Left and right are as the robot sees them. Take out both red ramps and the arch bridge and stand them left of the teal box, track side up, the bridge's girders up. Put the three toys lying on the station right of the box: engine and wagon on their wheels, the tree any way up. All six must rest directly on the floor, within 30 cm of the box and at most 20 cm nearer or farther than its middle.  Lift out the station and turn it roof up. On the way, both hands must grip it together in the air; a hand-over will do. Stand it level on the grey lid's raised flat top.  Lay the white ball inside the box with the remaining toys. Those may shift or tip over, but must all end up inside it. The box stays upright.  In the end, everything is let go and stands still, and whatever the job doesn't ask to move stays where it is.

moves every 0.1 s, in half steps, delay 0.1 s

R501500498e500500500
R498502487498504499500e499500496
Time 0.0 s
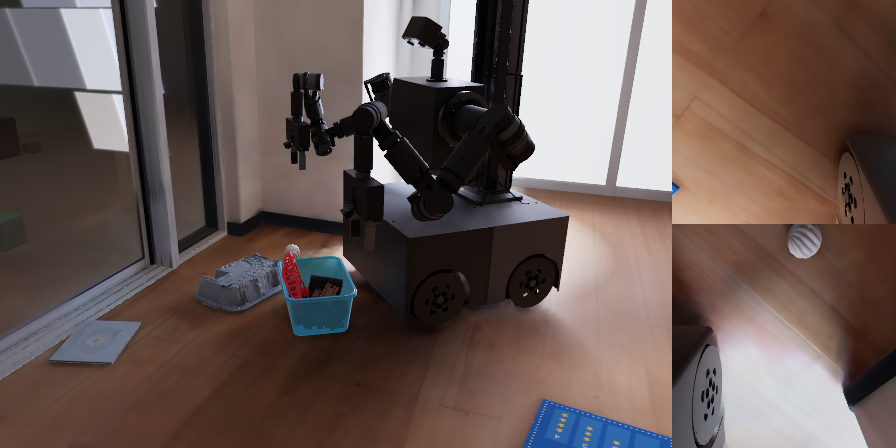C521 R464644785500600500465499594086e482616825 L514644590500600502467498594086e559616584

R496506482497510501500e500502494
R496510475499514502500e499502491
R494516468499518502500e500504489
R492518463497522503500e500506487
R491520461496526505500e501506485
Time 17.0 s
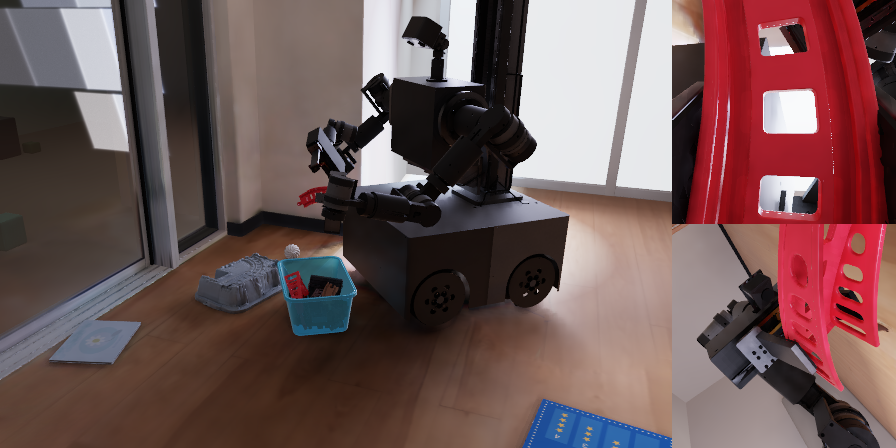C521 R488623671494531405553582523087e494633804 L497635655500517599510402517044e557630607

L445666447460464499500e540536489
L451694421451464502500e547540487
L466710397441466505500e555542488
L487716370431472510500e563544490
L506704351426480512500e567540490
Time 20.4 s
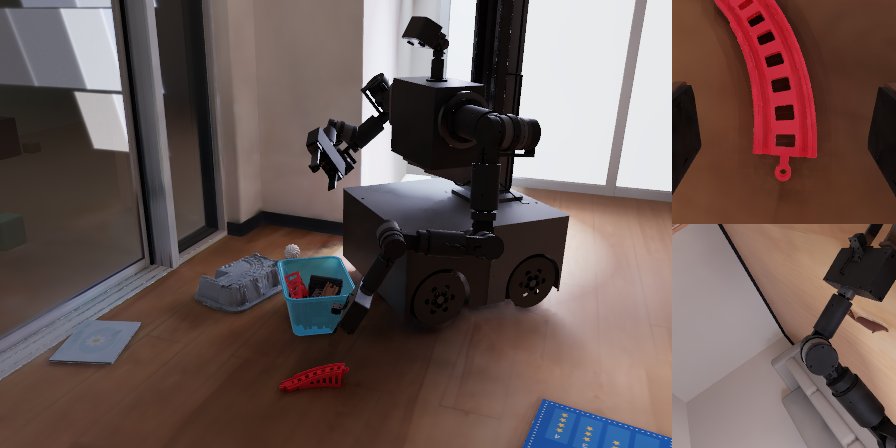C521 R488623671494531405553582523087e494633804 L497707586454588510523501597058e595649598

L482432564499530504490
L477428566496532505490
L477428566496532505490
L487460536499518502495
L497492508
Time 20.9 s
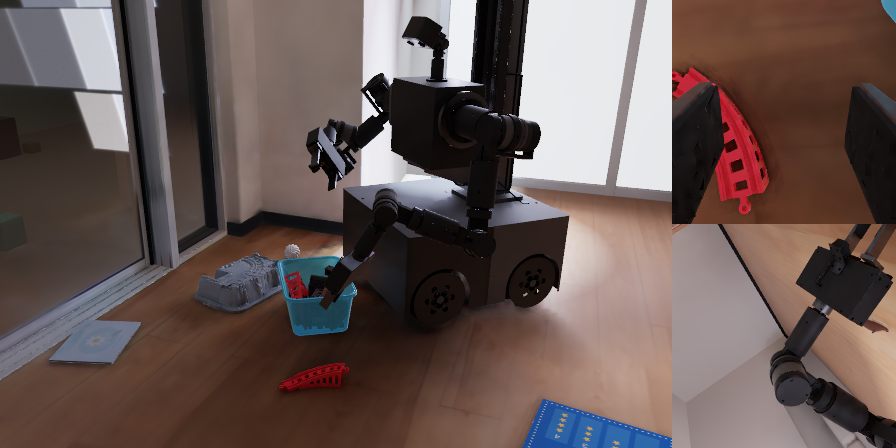C521 R488623671494531405553582523087e494633804 L491690601454586520546505589042e590647595

hold
hold
hold
R502514494503500497500e499498496
R512558485515502486500e495492483
R523612478531504473500e492486468
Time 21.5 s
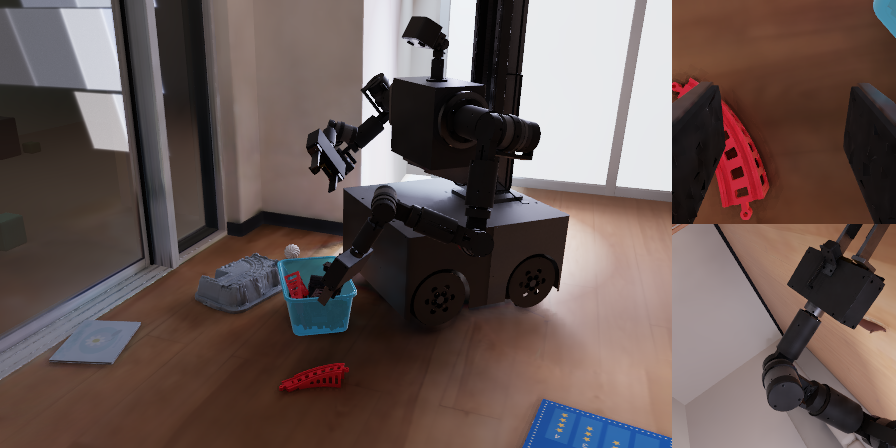C521 R489627670494534406556579525087e493632802 L491689602454586520547505588041e589646595

R529656483545508463500e491480454
R529684497557516459500e490472444
R521696520562524463500e492468438
R506688544564534470500e495464437
R485668567565540478500e497462435
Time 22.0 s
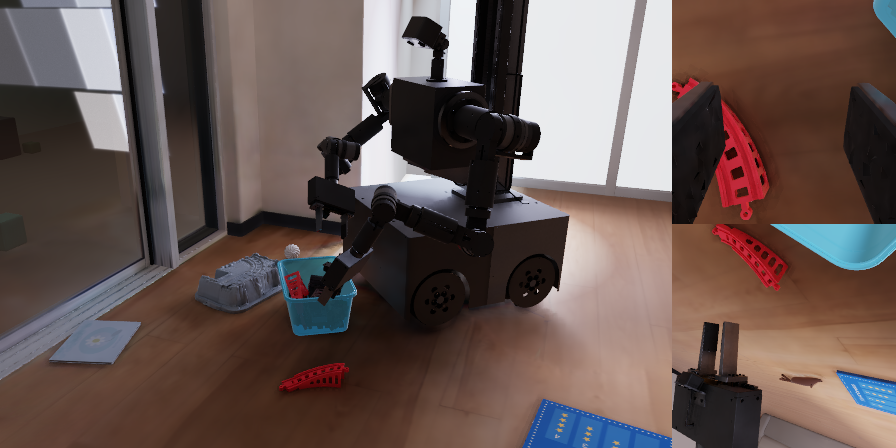C521 R495673672500575434583537541087e491626790 L491689602454586520547505588041e589646595

R467640582560544487500e502464439
R455604584551548495500e504466446
R451572578542544500500e506470453
R458542559530534504500e506478466
R473520535516518503500e505488480
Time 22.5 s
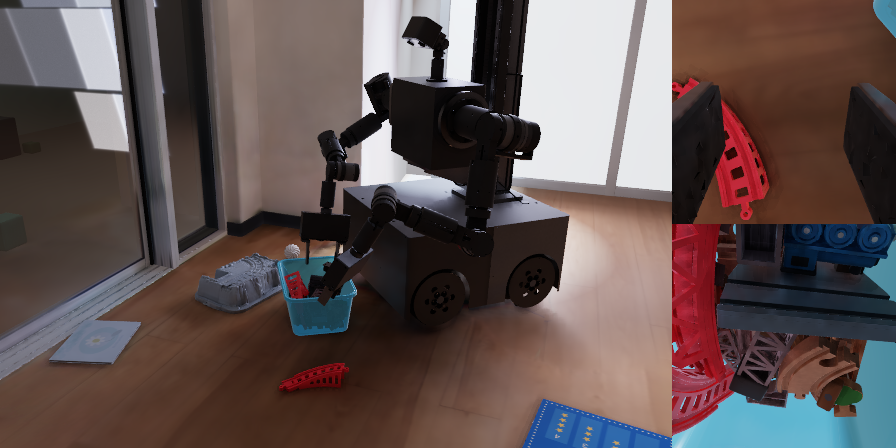C521 R485704693489597479598514514087e492618776 L491689602454586520547505588041e589646595

R490506511506506502500e500496494
hold
hold
hold
hold
R497512501498500499475
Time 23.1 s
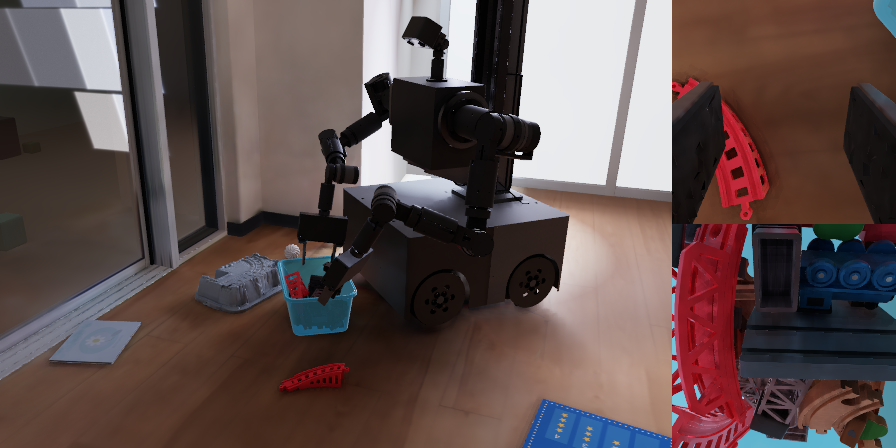C521 R483705695487598484598515509087e493617774 L491689602454586520547505588041e589646595

R495524502497500501475
R495522502497500501491
R497522501498500499473e517530506
R496524501500502500474e520532505
R496528501497502501491
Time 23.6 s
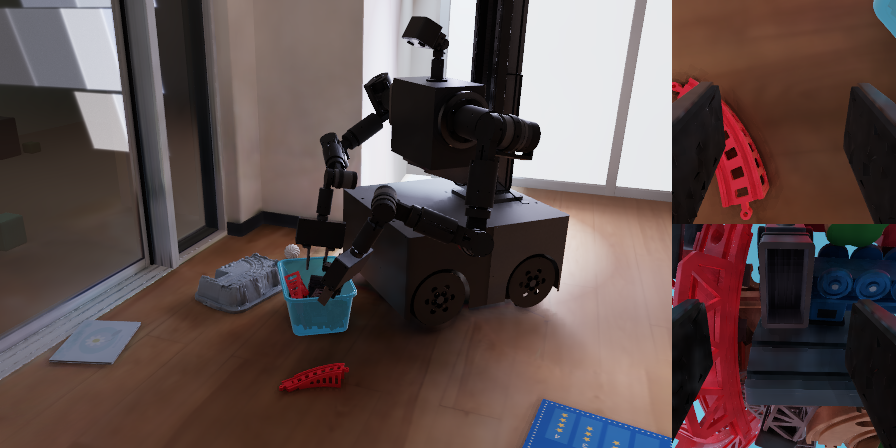C521 R480711696486598483599516507040e494621775 L491689602454586520547505588041e589646595

R500518500
R498516499
R497524497
R499520496
R499520496
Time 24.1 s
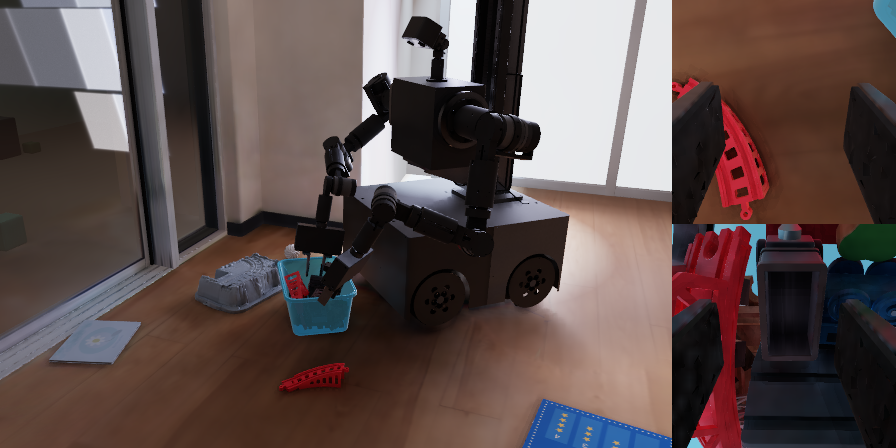C521 R480716696485597482598517507039e497623775 L491689602454586520547505588041e589646595

R498524495
R499516496
R501504498500500500462
R500500500500500500462
R500500500500500500479
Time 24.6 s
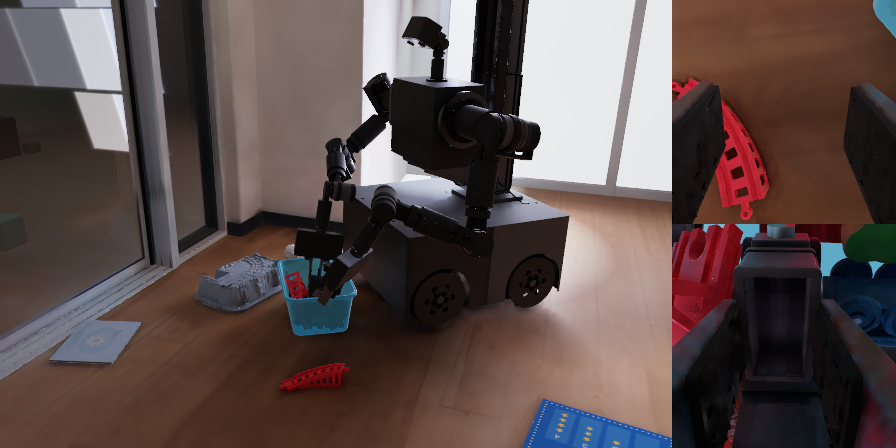C521 R479720695485597482598516507022e498624773 L491689602454586520547505588041e589646595

R500500500500500500479
R500500500500500500479
R498460499
R496420501
R495408507500498500490
R502410513500494500490e474486525
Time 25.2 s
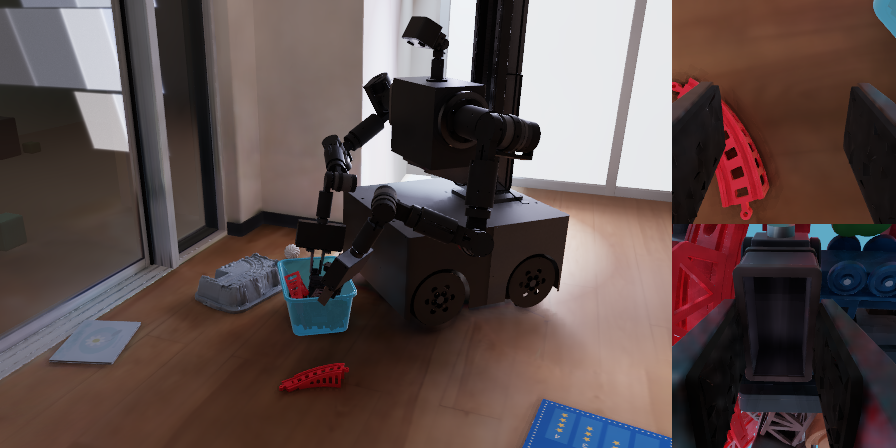C521 R481709694486597481598516509022e495621776 L491689602454586520547505588041e589646595

R502428543501484498490e473502552
R503442569502474494490
R503448575502472494490
R501446577501472496490
R499470544503454503490e494510542
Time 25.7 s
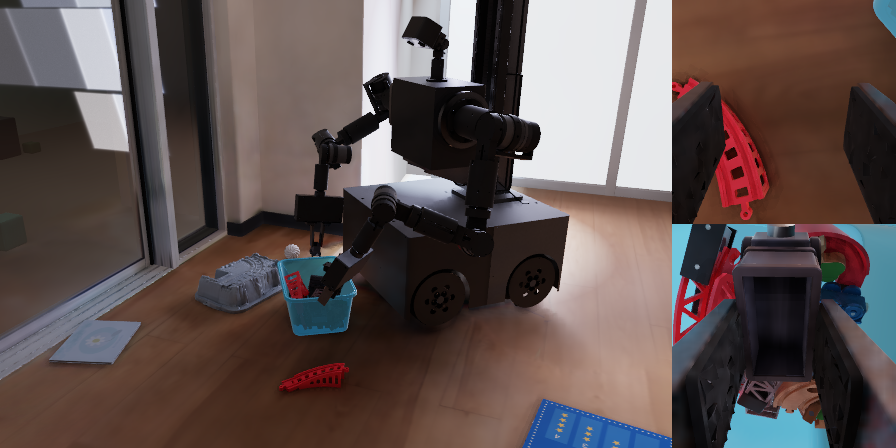C521 R482691709493598480595512528022e486619790 L491689602454586520547505588041e589646595

R496494511504436512490e507516509
R502500501504432514490
R500500500504430514490
R500500500504432514490
R498500499504432514490e505508498
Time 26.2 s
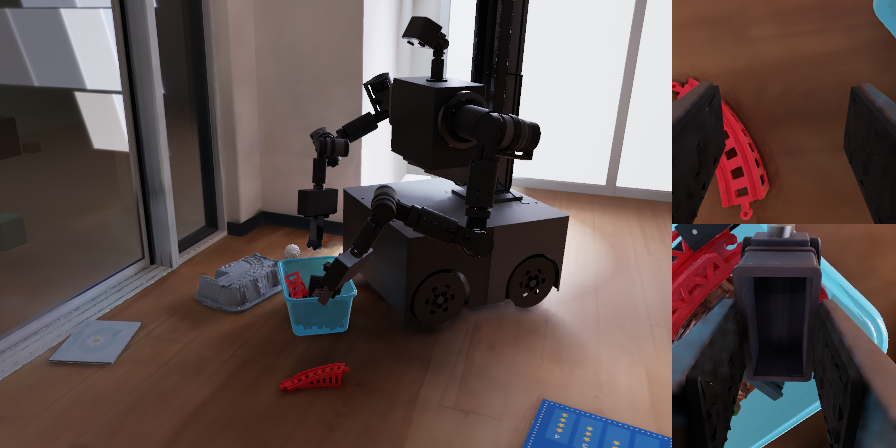C521 R482689713495598481559518579022e484618795 L491689602454586520547505588041e589646595

R501480522504462508490e507520515
R502460543
R500474530
R497494509
hold
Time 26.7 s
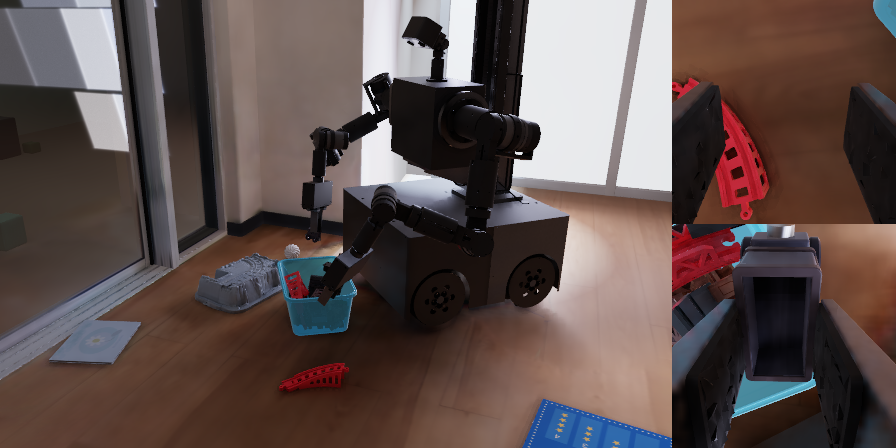C521 R481684719494598482538519591022e484619801 L491689602454586520547505588041e589646595

hold
R499512508501500498490e499502510
R498548535503498492490e497504537
R497592575504498482490e497506569
R498620608505502479490e502506592
R501632634506508477490e506502602
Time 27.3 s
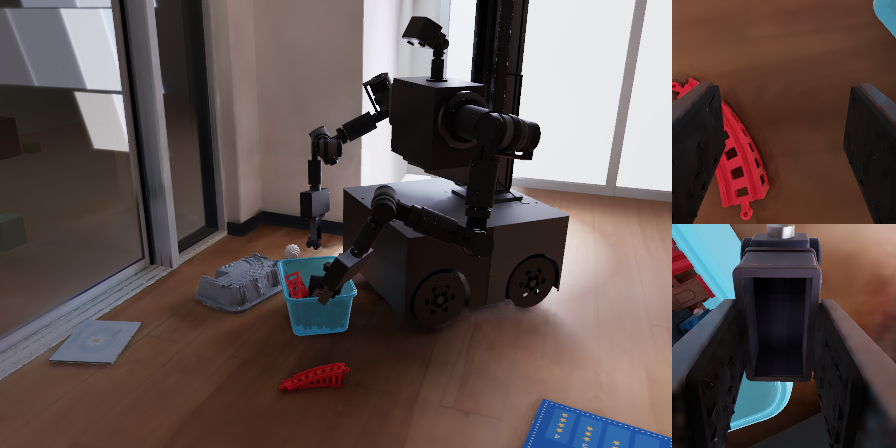C521 R481697729503598483538515591022e484620809 L491689602454586520547505588041e589646595

R508626645504512476490e514498605
R509606641502514482490e517494595
R507580619500514487490e517492578
R505546576500510494490e513494547
R501518532e506498519
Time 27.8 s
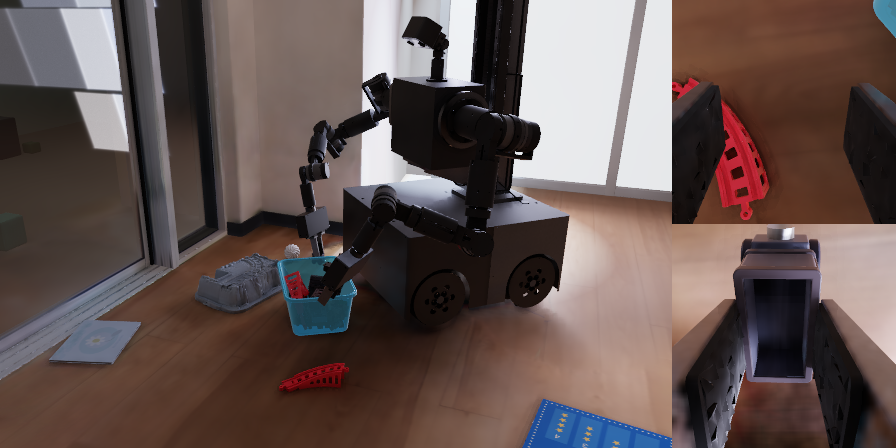C521 R483725763518597484549505587022e487619832 L491689602454586520547505588041e589646595

R501504504
R500500500
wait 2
R500510500
R500520500
R500522500
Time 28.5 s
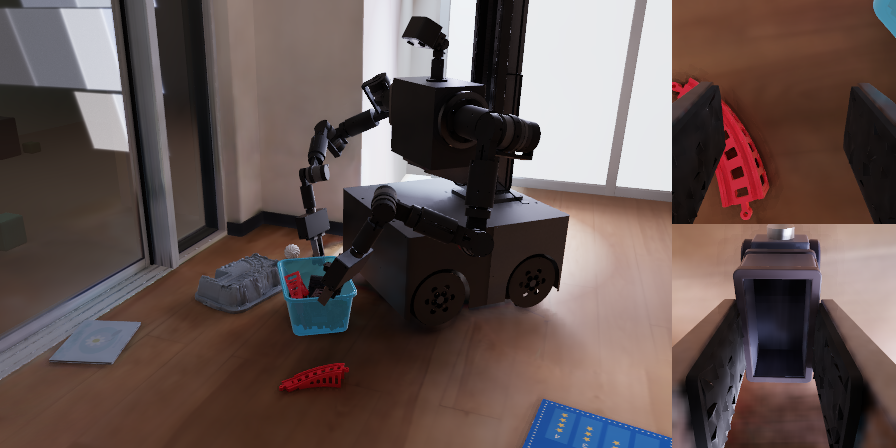C521 R483727765518597484550505586022e488619833 L491689602454586520547505588041e589646595

R500522500
R501512498501498498523
R503502499501498498523
R500500500500500500513e505506504
hold
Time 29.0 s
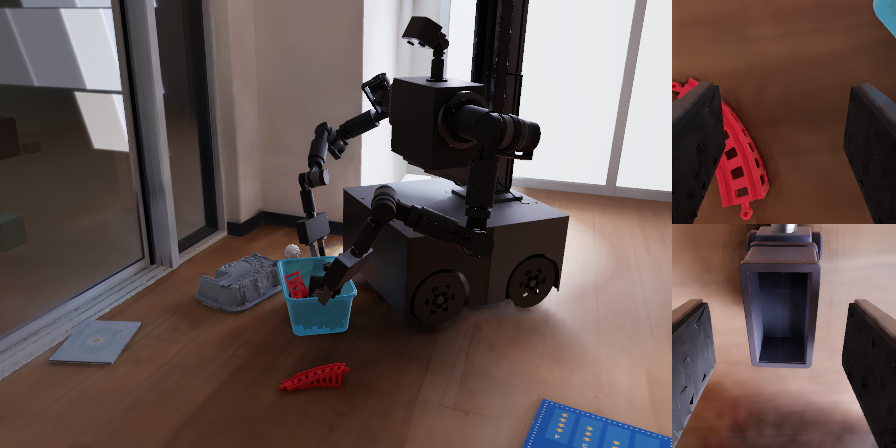C521 R483731764519597484550505587045e488621832 L491689602454586520547505588041e589646595

hold
hold
R496460505
R491420507
R487406508
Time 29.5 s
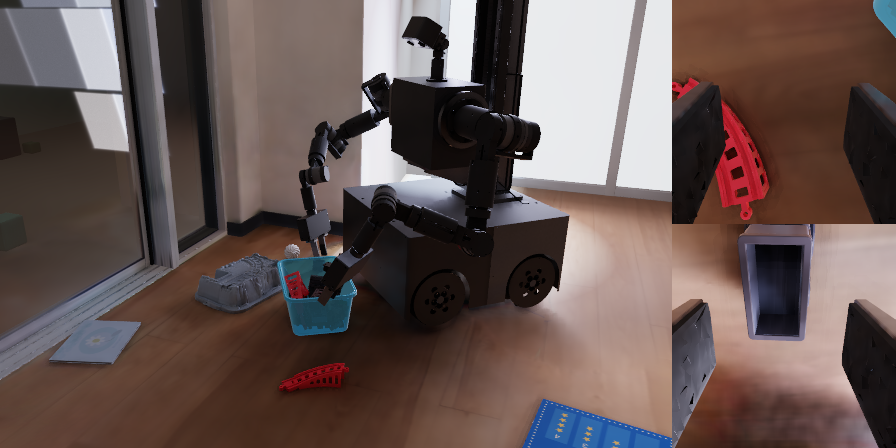C521 R484725765520597484548505587045e488620834 L491689602454586520547505588041e589646595

R491408507
R496412488500508500500e502486518
R498418470500514500500e501500503
R502434446499520497495
R504444427499528496495
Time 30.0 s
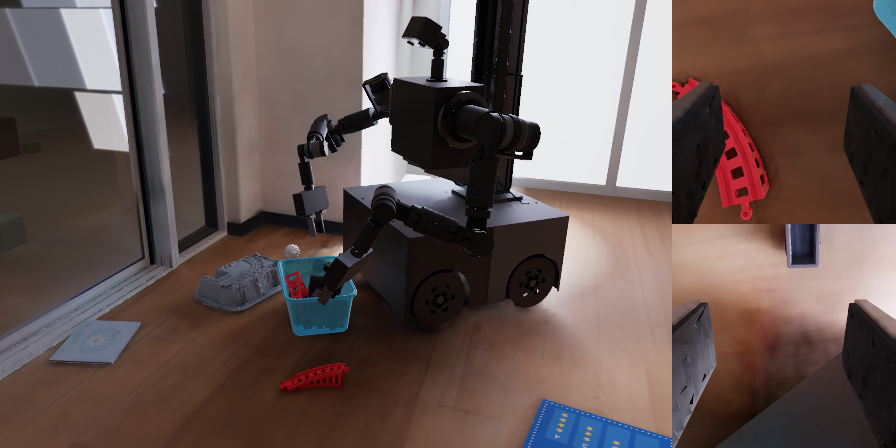C521 R483701760519597483558503582042e486614836 L491689602454586520547505588041e589646595

R504446423499530496495
R506446424501528496500e492522444
R506446422501528498495e496528439
R508446418499528497500
R503470456506554489500
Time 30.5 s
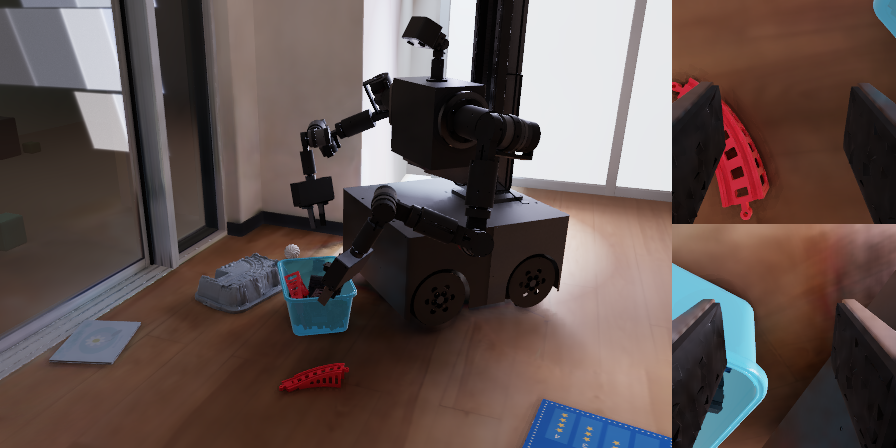C521 R484688741516596478577501564036e483616825 L491689602454586520547505588041e589646595

R502492488511578481500
R498500499514584479500e519536494
R500500500514584479500e522542491
R503500499514584479500
R500500500513584481500
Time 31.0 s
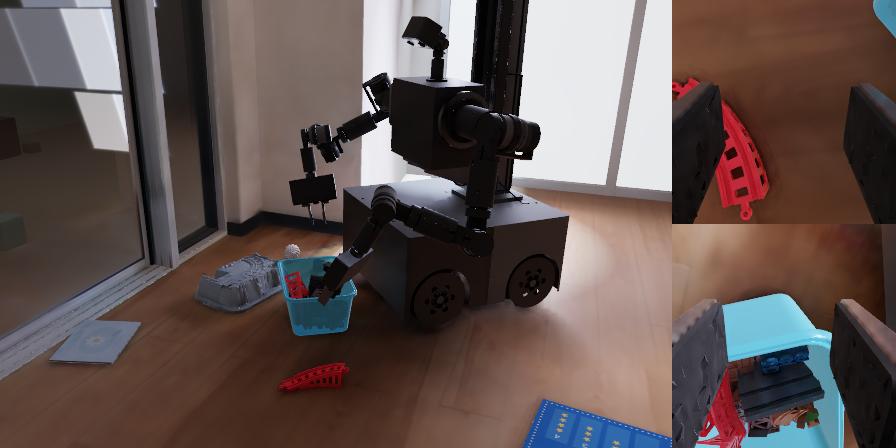C521 R484685737516596478598482493036e485621819 L491689602454586520547505588041e589646595

R500500500513584481500
R500502500514584479500
R500500500514586479500
R500500500514584479500
R501480479506546489500e506512472
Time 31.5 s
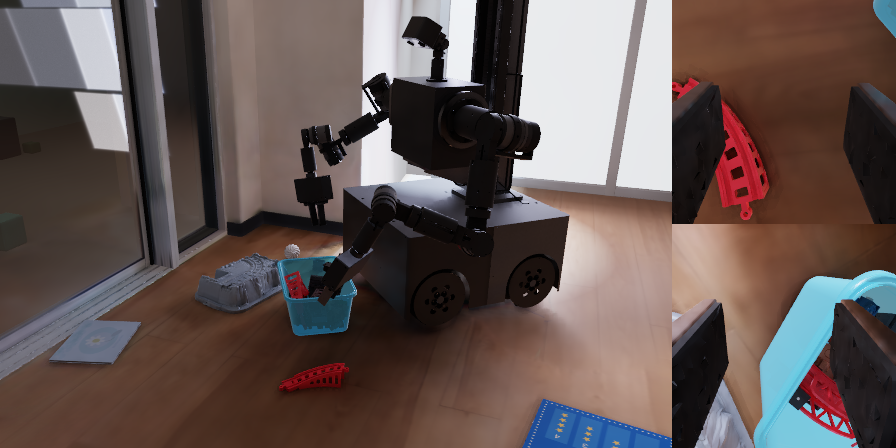C521 R484685737516596477548473417036e487624817 L491689602454586520547505588041e589646595

R503460456501510498500e496498452
R502474469
R500494494
hold
hold
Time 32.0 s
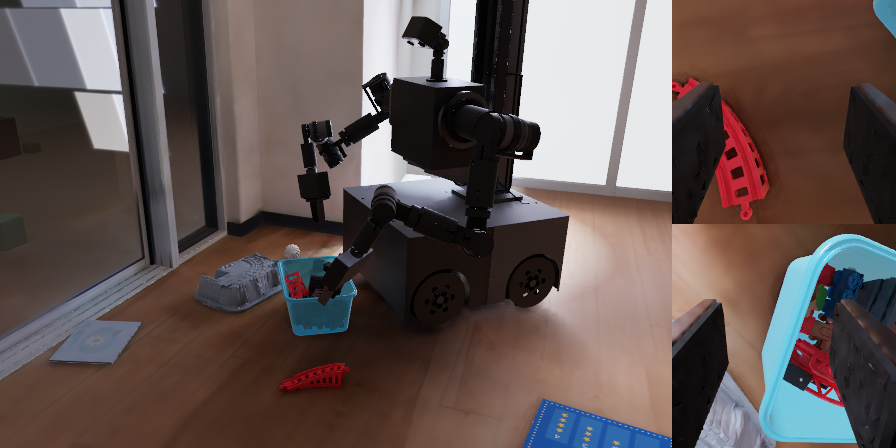C521 R484680731515596477545472415035e486625811 L491689602454586520547505588041e588646595

hold
L493502513500502500500e495500502
L475504546502510501500e478496507
L455508590506520502500e457492513
L440508627506526502500e438486518
L438506652504532501500e426478525
L442502664501536503500e417470530
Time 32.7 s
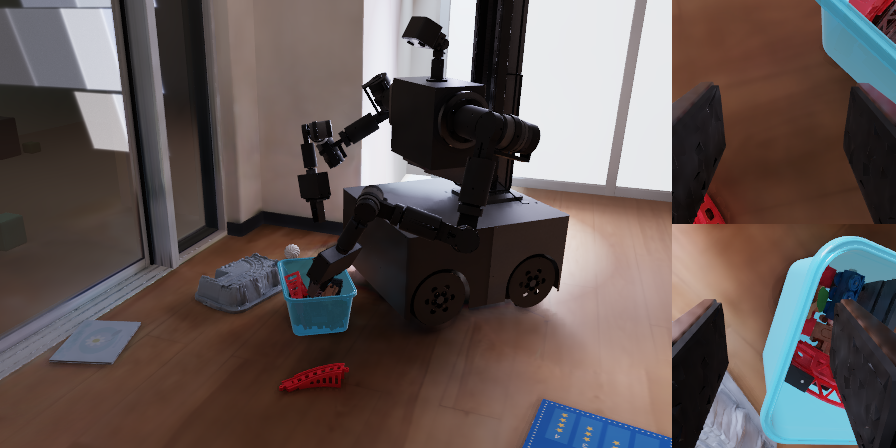C521 R484680731515596477545472415035e487625811 L482692624458586530561502579041e579644598

L451502667497538503500e416464534
L459500657492538506500e416456538
L467500635489536507500e425454539
L473500611487532506500e434452538
L480500582485524507500e446456532
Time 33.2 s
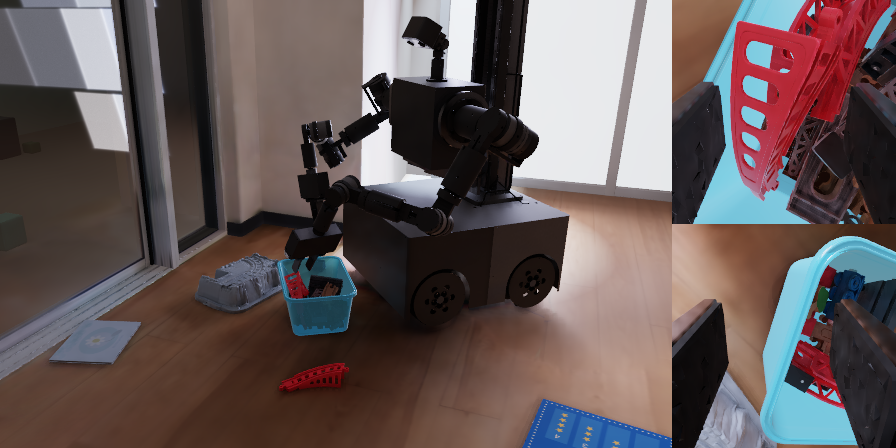C521 R484680731516596477545472415035e487625811 L471694664467587538584508554041e558634607

L485500554487518506500e464468523
L492500529492512504500e480480514
L497498509e495494502
hold
hold
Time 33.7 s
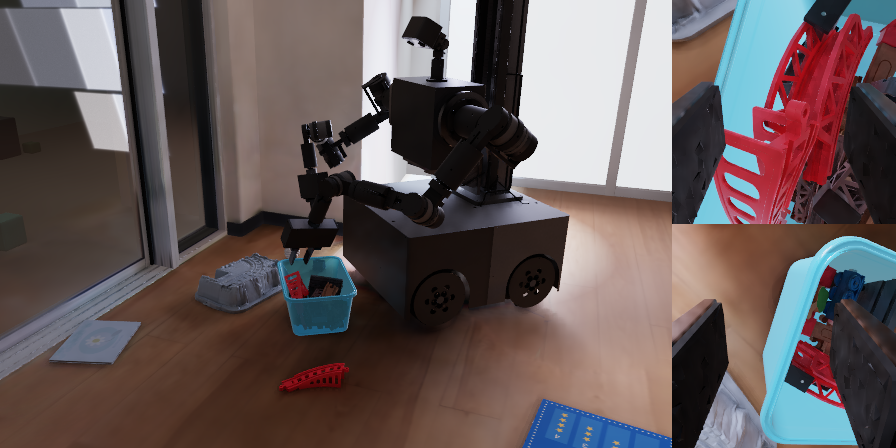C521 R484680731516596477545472415035e487625811 L468694675468588535589515542041e550628613

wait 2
L501512504504502501495
L500522506506506502495
L500526506506508500500
L500528506506508500500e512522521
L501520504504506501500e514524522
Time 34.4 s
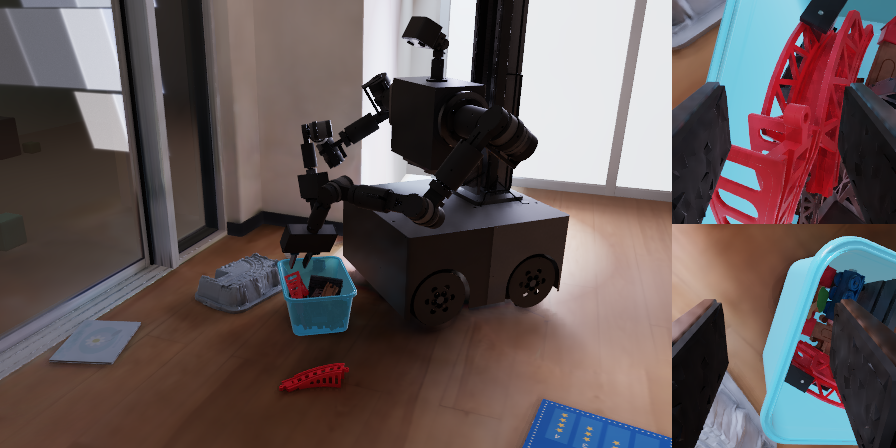C521 R484680731516596477545472415035e487625811 L467698676469586540592516537037e551629614

L499520508
L494522511
L493524513
L492522512
L495512509502500501495
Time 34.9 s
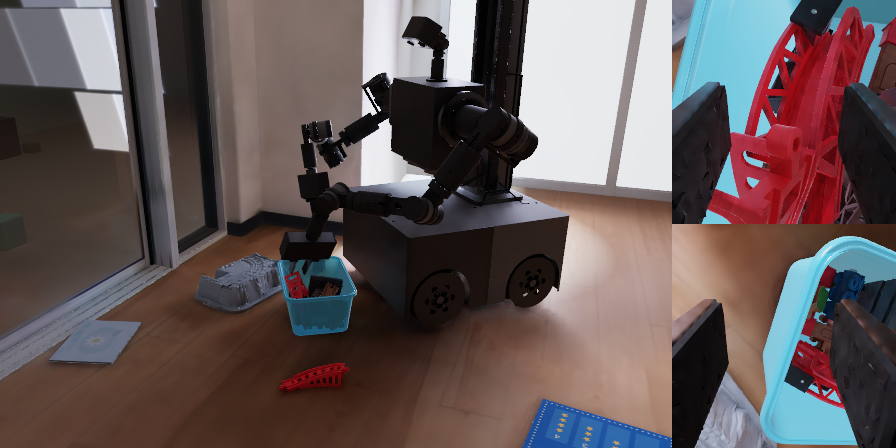C521 R484680731516596477545472415035e487625811 L467704678470586541592515536037e552631619

L499502504502500501495
L500500500500500500492
L500500500500500500492
L500500500500500500492
L500500500500500500492
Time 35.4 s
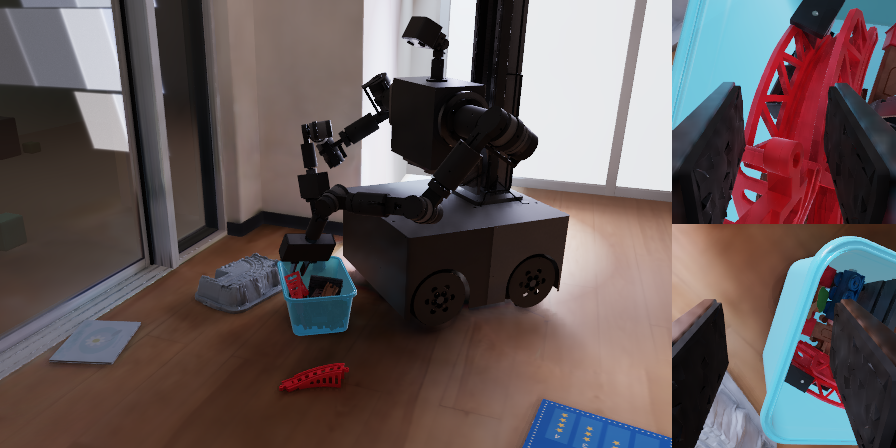C521 R484680731516596477545472415035e487625811 L467705679470586542592515536024e551631620

L500500500500500500492
L500500500500500500492
L500500500500500500492
L500500500500500500493
L500500500500500500495
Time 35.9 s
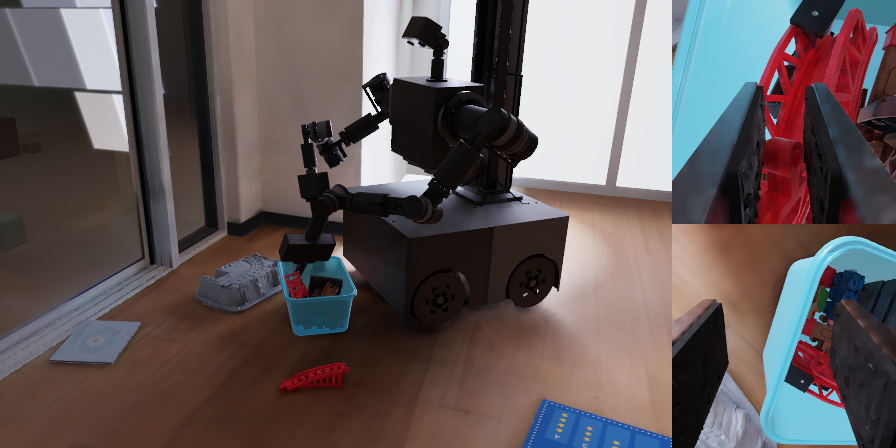C521 R484680731516596477545472415035e487625811 L467705679470586542592515536012e551631620

L500500500500500500495
L500500500500500500495
L502454494500500500506
L502408488
L504396482
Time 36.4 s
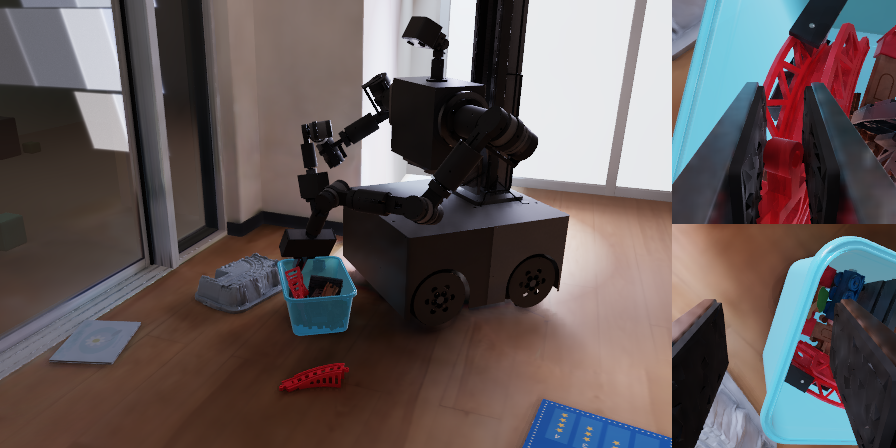C521 R484680731516596477545472415035e487625811 L467698679470586542592514536012e551630618

L504394482
L506400477501498498500
L508400471503496499500
L522416449512486496500
L538436429521476495500
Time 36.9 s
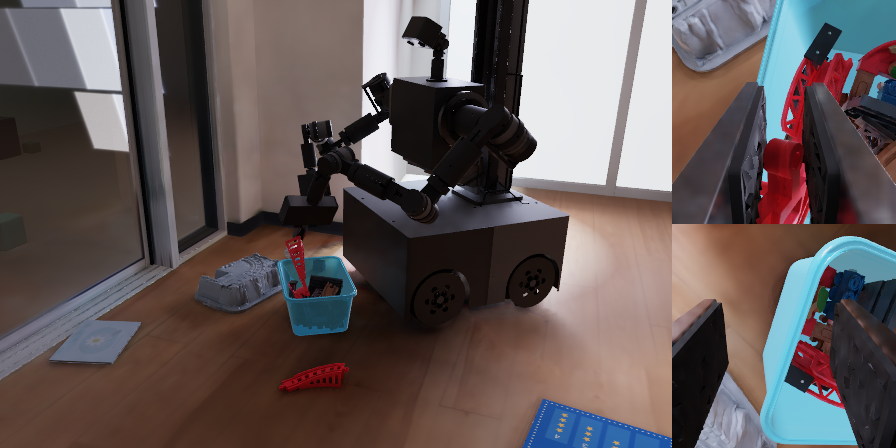C521 R484680731516596477545472415035e487625811 L469668671468584544590512542012e552625606

L544444418522472493500e554528438
L543442420522474493500
L542442424522474493500
L542442424522474493500
L542442424522474493500
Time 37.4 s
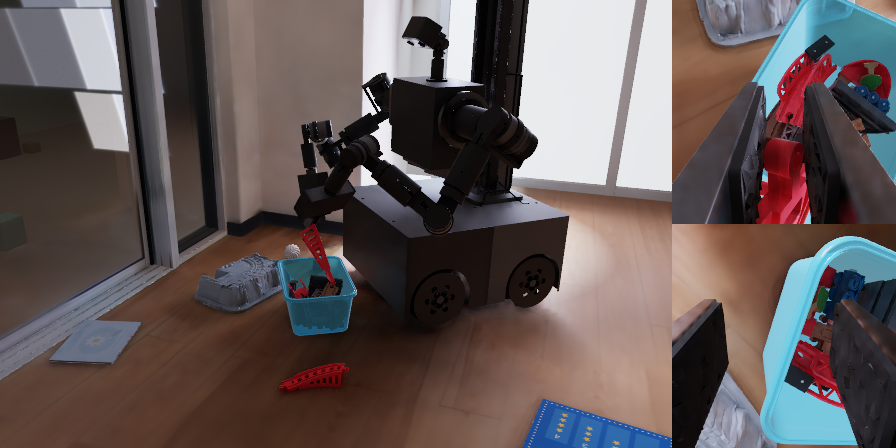C521 R484680731516596477545472415035e487625811 L481652649461576553576495564012e564629591

L542442424522474493500
L542442424522474493500
L543442422522474493500
L544440422522474493500
L543440422522474493500
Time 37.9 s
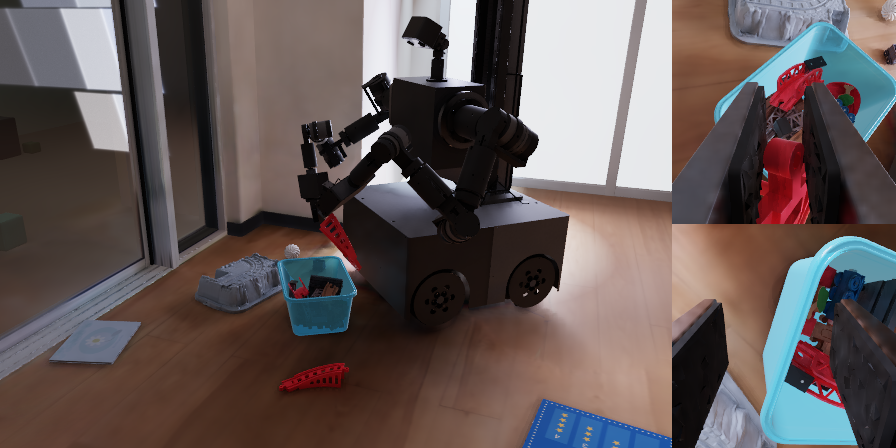C521 R484680731516596477545472415035e487625811 L491637630453568557559476577012e576629581

L543440422522474493500
L542440424522474493500
L524466456512486496500
L506492489
hold
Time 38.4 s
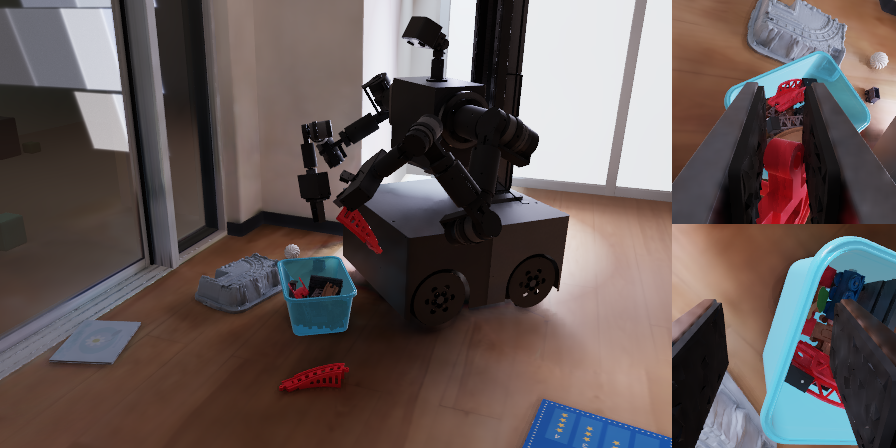C521 R484680731516596477545472415035e487625811 L500624614446561557542461582012e586627574

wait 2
L497506503504500499500e503506503
L491520507516500497500e512516508
L483538513529498495500e522528516
L472556513542492494500e532540522
L466576505552486491500e541546529
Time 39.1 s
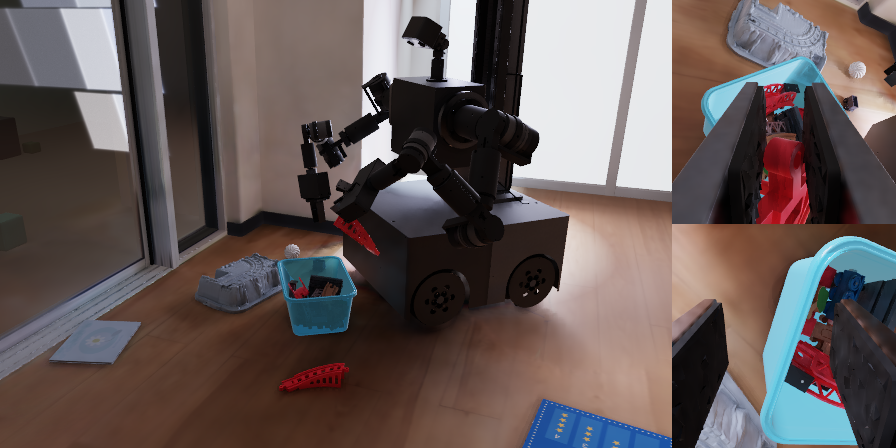C521 R484680731516596477545472415035e487625811 L497631616447553566540447575012e589631577

L467602486558476486500e549548534
L468626465558464485500e560550540
L480658442555452481500e567548545
L502684422548442477500e573542547
L534714410538438471500e573534545
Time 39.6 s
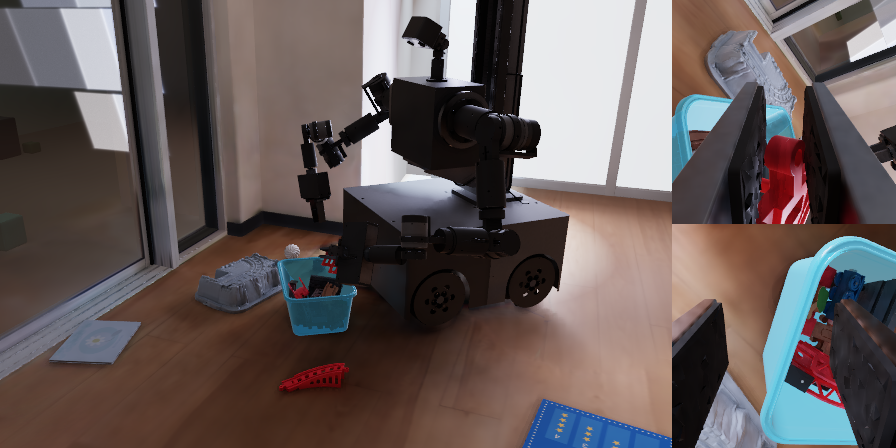C521 R484680731516596477545472415035e487625811 L489664607429525565511412546012e604643586

L565724411529438466500e569526544
L594716421521444465500e563518539
L607686438514454467500e552512533
L598644456508464471500e540508525
L564584476503480484500e524502515
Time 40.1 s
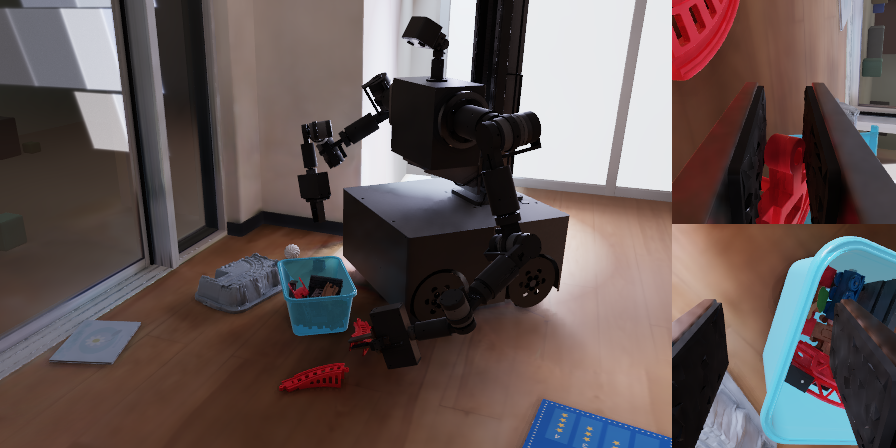C521 R484680731516596477545472415035e487625811 L510718586413539530466408521012e620649596

L525532490502492494500e507500505
L503504499
hold
hold
hold
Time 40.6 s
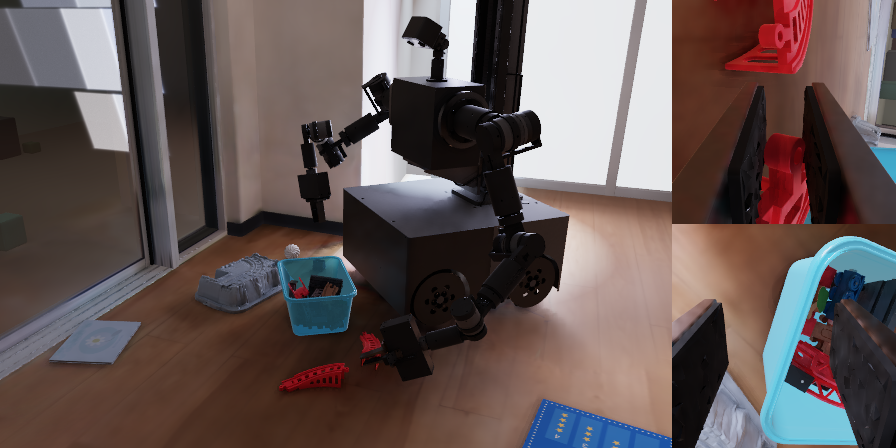C521 R484680731516596477545472415035e487625811 L515725584413543525461410518012e622650598

hold
L500510500
L500520500
L500524500
L498522499
L497510501500500500524
L497502501500500500524
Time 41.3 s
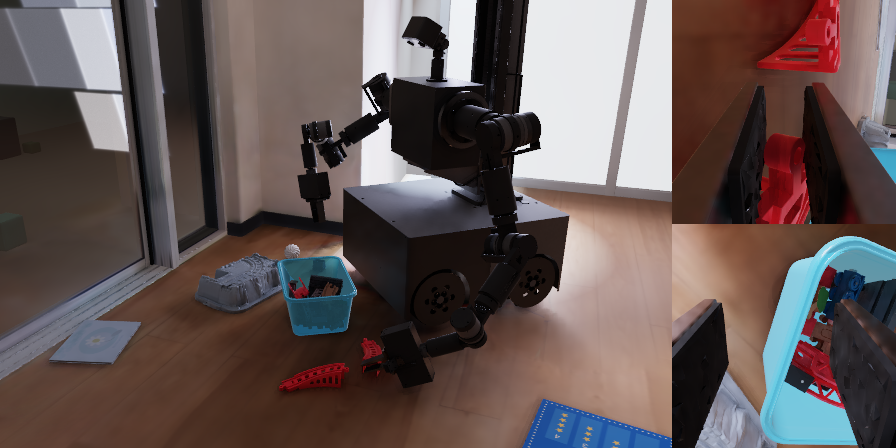C521 R484680731516596477545472415035e487625811 L516731584413543525460410518020e618650598

L500502500500500500508
hold
hold
hold
L528474493
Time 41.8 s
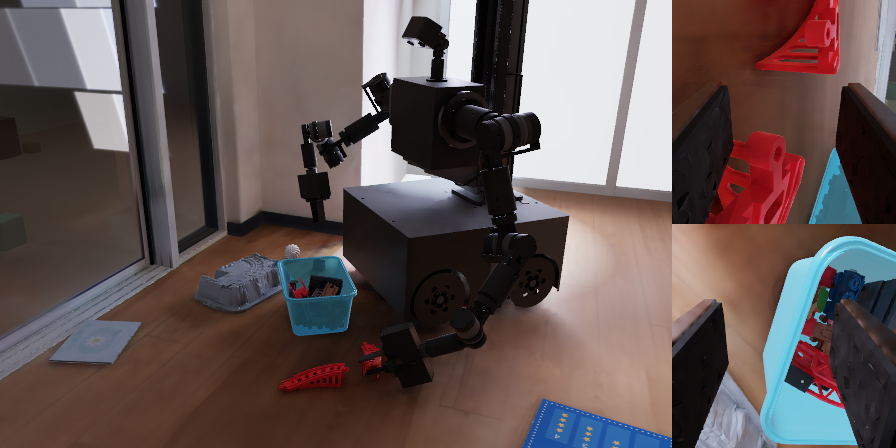C521 R484680731516596477545472415035e487625811 L516731584413543525460410517035e619650598

L557446484
L549426488
L527410495
L505416521493508502500
L492430542488514504500
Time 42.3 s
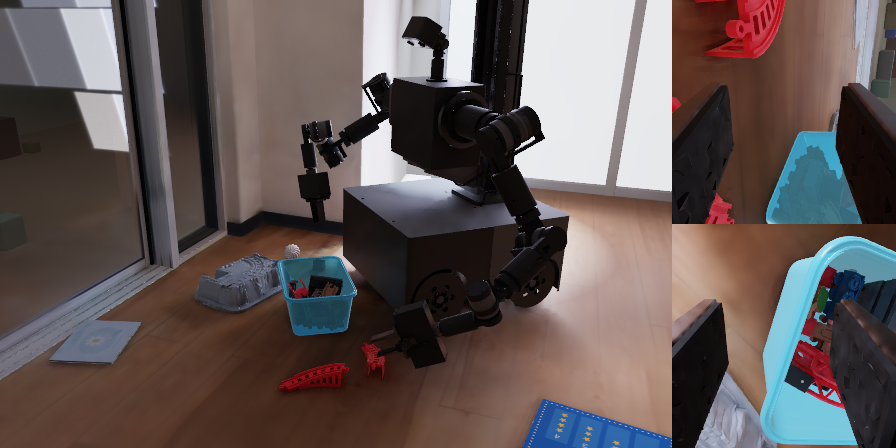C521 R484680731516596477545472415035e487625811 L523712582413542525461410518035e636644596

L473434558484520509500
L465444568480522510500
L462446571480524510500
L463446570480524510500
L460444571479524512495
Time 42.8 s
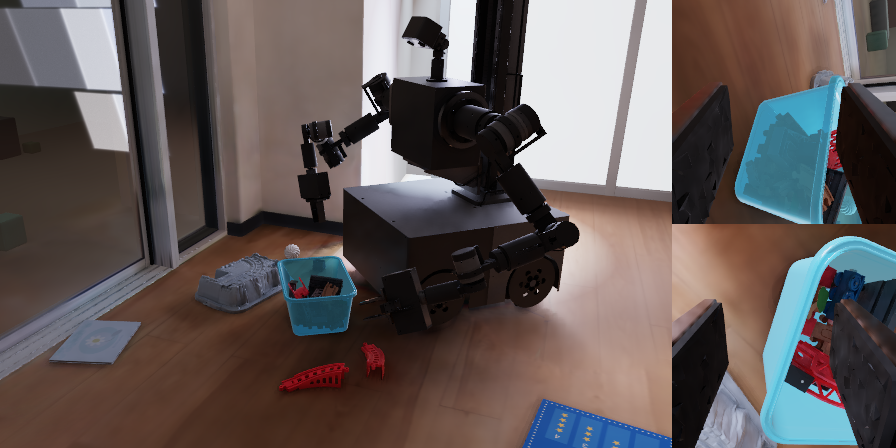C521 R484680731516596477545472415035e487625811 L514693601416540536476412542036e639639589

L458442572479524512495
L458444572479524512500
L461444569479524512500
L478468537487512506500
L494492506495502502500
